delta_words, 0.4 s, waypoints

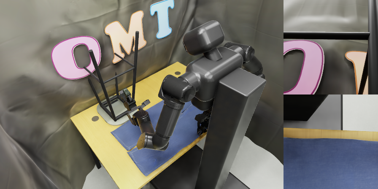R 324 1180 908, -32 92 -24, -61 0 79, 10. L -184 872 1042, -43 -71 56, -43 71 56, 69. Camera 1208, -4 66 75, 100 7 0

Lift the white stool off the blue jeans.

R right 2 up 1 near 3 ccw 1 open 17 L right 0 tipaway 0
